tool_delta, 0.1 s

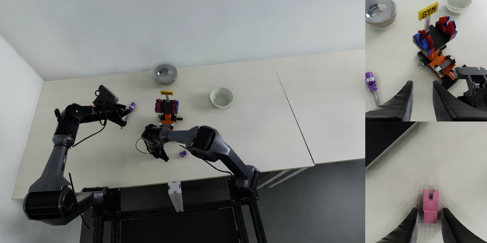R -141 985 347, -2 100 -2, 72 0 -69, 24. L -244 715 440, 50 70 51, 72 0 -70, 21. Camera 998, -1 88 47, 100 1 0

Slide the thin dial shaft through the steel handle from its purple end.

R500500500500500500505 L497471528500486492526
